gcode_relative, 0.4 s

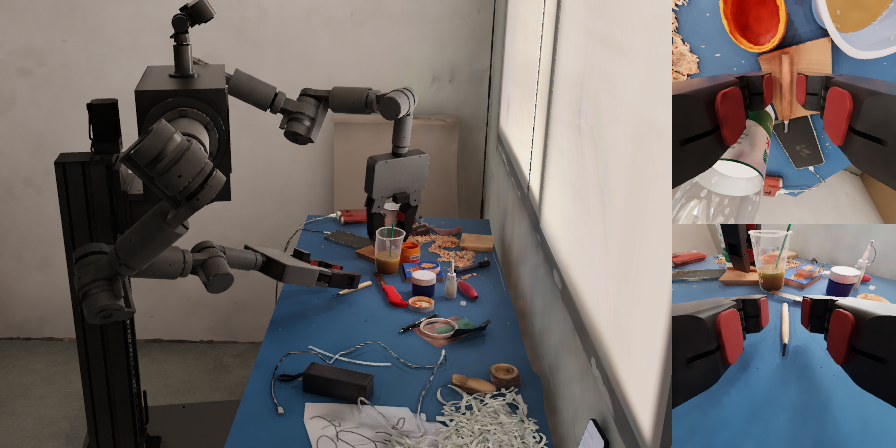R 373 101 50, 79 48 -38, 52 -85 1, 55. L 535 335 35, -6 15 -99, -95 -30 1, 44. Camera 76 -1767 884, 13 93 -34, 99 -14 0

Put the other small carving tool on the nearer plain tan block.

T1 G91 G1 X4.9 Y-3.8 Z-21.0 A-0.4 B-0.3 C-0.3 S45.6
T2 G91 G1 X-0.9 Y1.7 Z11.8 A0.2 B0.1 C0.1 S43.7
